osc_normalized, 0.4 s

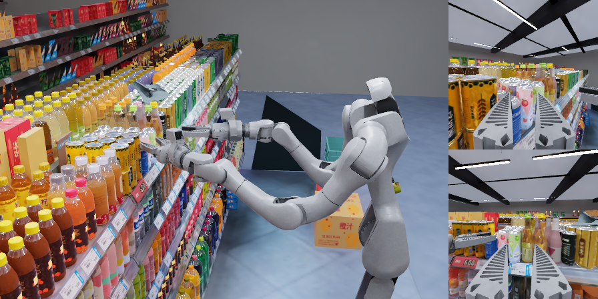R 566 -260 121, 98 20 -1, 20 -98 0, 65. L 661 -98 122, 77 -63 0, -63 -77 0, 66. Base. Camera 55 1576 733, 17 -92 -34, -98 -18 0

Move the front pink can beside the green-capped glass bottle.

[0.000, 0.000, 0.000, 0.000, 0.000, 0.000, -0.09, 0.115, -0.105, 0.013, -0.003, -0.002, -0.031, -0.10, 0.000, 0.000, 0.000]
